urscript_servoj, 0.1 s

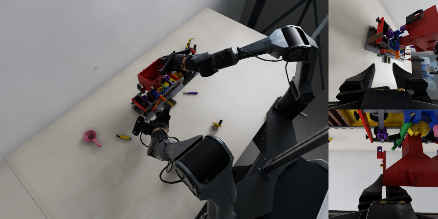R joints 41 120 -87 -75 37 -84, 501 -50 191, 87 -4 -49, 4 100 0, 7. L joints -9 110 -40 58 -38 -96, 375 122 82, 55 -62 -56, 7 -64 77, 46. Camera 103 413 797, 34 -40 -85, -76 -65 0
servoj([0.7150, 2.0877, -1.5255, -1.3099, 0.6534, -1.4731]) # right
rq_move(237) # right
servoj([-0.1534, 1.9157, -0.6947, 1.0136, -0.6683, -1.6809]) # left
rq_move(136) # left

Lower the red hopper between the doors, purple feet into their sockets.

servoj([0.7138, 2.0966, -1.5096, -1.3371, 0.6262, -1.4371]) # right
rq_move(255) # right
rq_move(135) # left
